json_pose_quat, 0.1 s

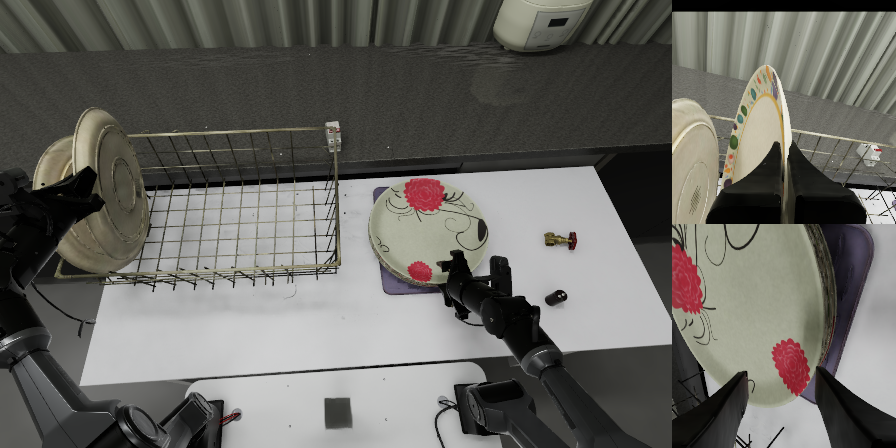R 257 -250 114, 60 13 -79, -79 -8 -61, 48. L 367 398 395, 96 -14 -23, -8 -97 24, 3. Camera 4 5 865, 47 -3 -88, -6 -100 0
{"right": {"position": [0.257, -0.250, 0.114], "rotation": [0.259, -0.710, 0.626, -0.193], "gripper": 0.048}, "left": {"position": [0.367, 0.398, 0.395], "rotation": [0.123, 0.785, 0.042, 0.606], "gripper": 0.003}}

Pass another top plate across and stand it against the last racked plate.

{"right": {"position": [0.256, -0.262, 0.082], "rotation": [0.213, -0.720, 0.633, -0.186], "gripper": 0.051}, "left": {"position": [0.372, 0.404, 0.383], "rotation": [0.183, 0.777, 0.084, 0.596], "gripper": 0.000}}
